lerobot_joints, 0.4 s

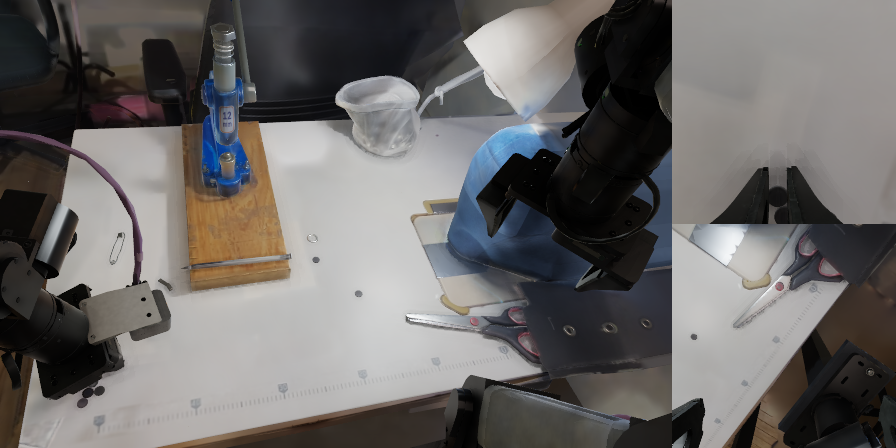R joints -25 61 69 -91 4 29, 136 -306 228, 8 -11 -99, -81 -58 1, 89. L joints -16 83 29 -24 15 58, 210 124 15, 12 -31 -94, -97 -26 -4, 9. Camera -78 7 563, 62 -27 -74, -25 -96 14
{"right_j1.pos": -24.8, "right_j2.pos": 61.1, "right_j3.pos": 68.6, "right_j4.pos": -90.8, "right_j5.pos": 4.1, "right_j6.pos": 29.3, "right_grip.pos": 99, "left_j1.pos": -16.0, "left_j2.pos": 83.1, "left_j3.pos": 29.4, "left_j4.pos": -24.3, "left_j5.pos": 15.5, "left_j6.pos": 57.9, "left_grip.pos": 10}

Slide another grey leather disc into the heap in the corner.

{"right_j1.pos": -24.8, "right_j2.pos": 61.1, "right_j3.pos": 68.6, "right_j4.pos": -90.8, "right_j5.pos": 4.1, "right_j6.pos": 29.3, "right_grip.pos": 100, "left_j1.pos": -18.4, "left_j2.pos": 78.6, "left_j3.pos": 32.1, "left_j4.pos": -34.0, "left_j5.pos": 14.1, "left_j6.pos": 55.6, "left_grip.pos": 16}
